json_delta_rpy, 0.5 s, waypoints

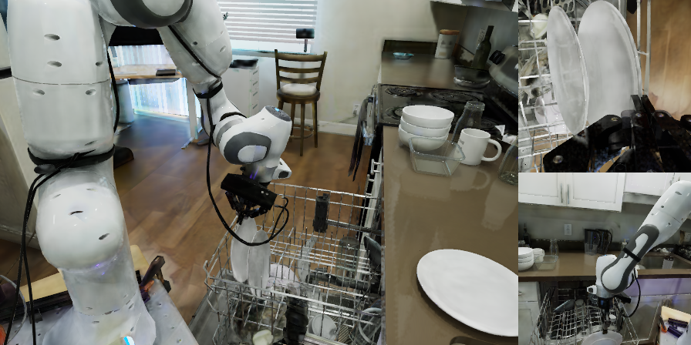R 385 141 -83, -17 23 -96, -56 78 29, 4. Camera -30 -507 493, 52 71 -48, 81 -59 1

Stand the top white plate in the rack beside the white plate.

{"arm": {"position": {"x": 6.5, "y": -4.7, "z": -41.6}, "rotation": {"roll": 0.0, "pitch": 0.1, "yaw": 1.5}, "grip": 0.00}}
